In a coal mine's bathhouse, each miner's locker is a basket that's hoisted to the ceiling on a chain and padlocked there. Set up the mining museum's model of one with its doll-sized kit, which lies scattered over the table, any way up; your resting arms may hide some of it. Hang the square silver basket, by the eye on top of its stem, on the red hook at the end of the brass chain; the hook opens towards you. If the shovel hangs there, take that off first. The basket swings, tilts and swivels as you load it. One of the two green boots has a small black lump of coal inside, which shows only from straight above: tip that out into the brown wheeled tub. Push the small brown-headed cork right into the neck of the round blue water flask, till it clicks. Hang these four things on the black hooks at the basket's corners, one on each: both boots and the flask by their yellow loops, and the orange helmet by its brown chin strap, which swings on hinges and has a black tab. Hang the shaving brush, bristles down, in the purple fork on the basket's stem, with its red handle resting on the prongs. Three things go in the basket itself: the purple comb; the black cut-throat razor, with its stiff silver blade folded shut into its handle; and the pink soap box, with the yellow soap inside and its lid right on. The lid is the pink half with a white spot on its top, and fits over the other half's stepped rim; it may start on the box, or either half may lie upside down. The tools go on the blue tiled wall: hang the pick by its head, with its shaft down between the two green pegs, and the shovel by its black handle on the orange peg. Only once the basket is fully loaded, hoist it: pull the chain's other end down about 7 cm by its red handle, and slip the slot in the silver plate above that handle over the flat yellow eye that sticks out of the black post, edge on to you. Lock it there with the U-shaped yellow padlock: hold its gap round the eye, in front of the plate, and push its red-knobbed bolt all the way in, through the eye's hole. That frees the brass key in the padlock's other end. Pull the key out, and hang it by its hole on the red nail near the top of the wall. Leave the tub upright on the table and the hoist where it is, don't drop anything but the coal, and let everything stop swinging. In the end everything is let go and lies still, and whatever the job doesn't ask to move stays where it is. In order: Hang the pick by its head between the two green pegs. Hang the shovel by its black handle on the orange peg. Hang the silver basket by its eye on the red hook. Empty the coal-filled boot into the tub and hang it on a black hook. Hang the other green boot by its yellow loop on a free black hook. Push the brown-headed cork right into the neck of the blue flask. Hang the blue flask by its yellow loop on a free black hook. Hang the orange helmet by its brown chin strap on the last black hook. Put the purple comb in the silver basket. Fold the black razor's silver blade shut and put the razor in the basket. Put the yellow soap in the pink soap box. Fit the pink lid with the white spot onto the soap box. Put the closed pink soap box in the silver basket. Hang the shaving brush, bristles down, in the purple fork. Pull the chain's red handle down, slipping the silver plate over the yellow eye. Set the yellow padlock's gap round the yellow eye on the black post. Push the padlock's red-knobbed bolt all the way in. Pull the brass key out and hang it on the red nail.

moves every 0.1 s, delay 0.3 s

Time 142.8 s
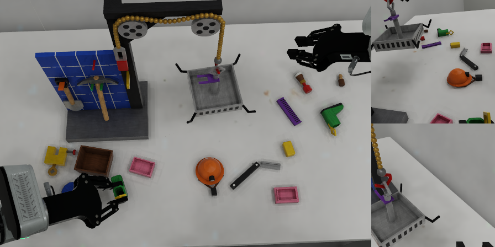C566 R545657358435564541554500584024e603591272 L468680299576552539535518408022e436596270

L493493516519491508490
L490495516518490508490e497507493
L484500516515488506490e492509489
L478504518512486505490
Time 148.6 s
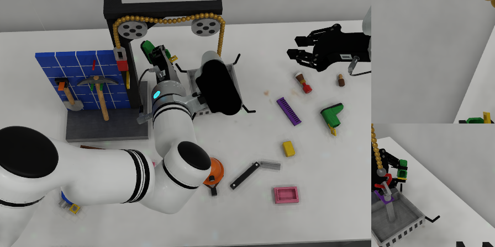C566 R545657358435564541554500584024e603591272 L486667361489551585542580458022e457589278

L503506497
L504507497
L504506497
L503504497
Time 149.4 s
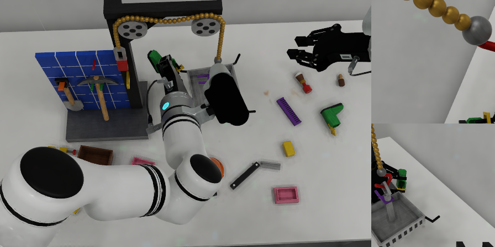C566 R545657358435564541554500584024e603591272 L489671359488551585543580458022e462593275

hold
L500500500500501500514
L500500500500501500508
L500500500500500500505
hold
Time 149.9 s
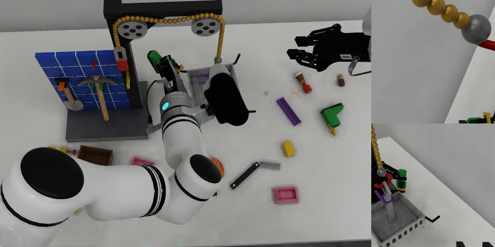C566 R545657358435564541554500584024e603591272 L489671359489551585542580458023e462593275

hold
hold
L501494491
L501489482
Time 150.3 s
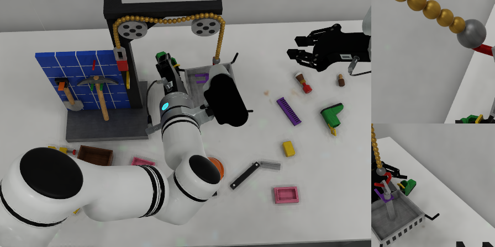C566 R545657358435564541554500584024e603591272 L489671359489551585542580458030e462593275

L501487479
L500487480
L500492488
L499498496
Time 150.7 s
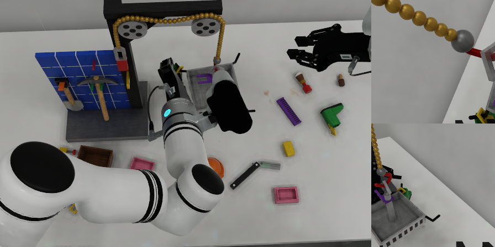C566 R545657358435564541554500584024e603591272 L490668354489551585542580458030e460592276

L498500501
hold
hold
hold
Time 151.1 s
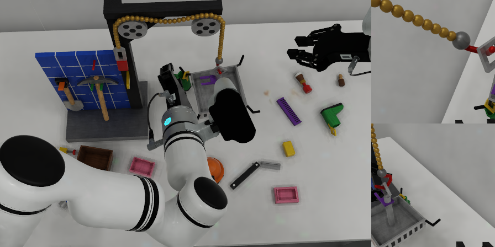C566 R545657358435564541554500584024e603591272 L490666350489551585542580458030e458591277

hold
hold
hold
hold
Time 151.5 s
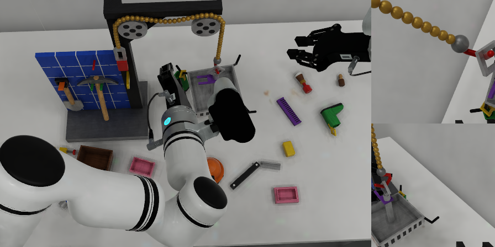C566 R545657358435564541554500584024e603591272 L490666350489551586542580458030e458591277

hold
hold
hold
hold
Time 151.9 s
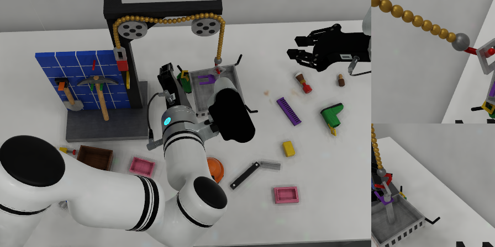C566 R545657358435564541554500584024e603591272 L490666350489551585542580458030e458591277

hold
hold
hold
hold
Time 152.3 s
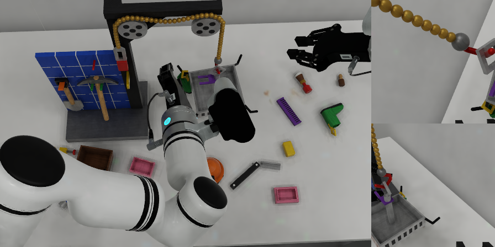C566 R545657358435564541554500584024e603591272 L490666350489551585542580458030e458591277

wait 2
R506506496508490489509 L501493490
R511511492516480478509 L502486480
R516514491518476474506 L502480473
R518514492518475474500 L501477471
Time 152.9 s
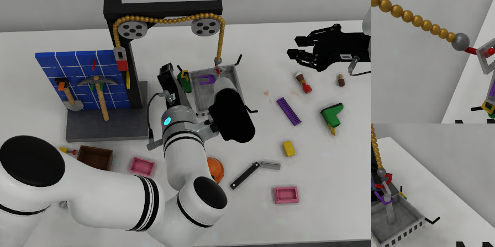C566 R545657357436565541551497586026e603591272 L490665349489551585542580458030e458591277

R518514491517474474500 L496482472500502496500
R517513491516473475500 L491487474499503491500
R517513492514472475500 L478495477496503487500
R517513492513472475500 L473500480495504483500
